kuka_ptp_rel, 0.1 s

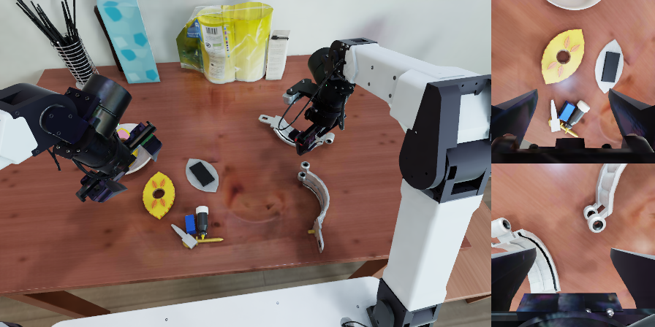R joints 4 116 97 -68 -5 -35, 394 -243 102, 4 11 -99, -66 75 6, 84. L joints -32 88 75 -58 -3 -70, 299 140 169, 31 -11 -94, 60 -74 29, 75. Camera -35 -37 623, 59 -6 -80, -11 -99 0

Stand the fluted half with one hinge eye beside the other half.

R: PTP_REL {A1 -0.43, A2 2.89, A3 3.60, A4 -0.27, A5 -1.13, A6 -2.51}
R: GRIP(84.2)
L: GRIP(74.4)
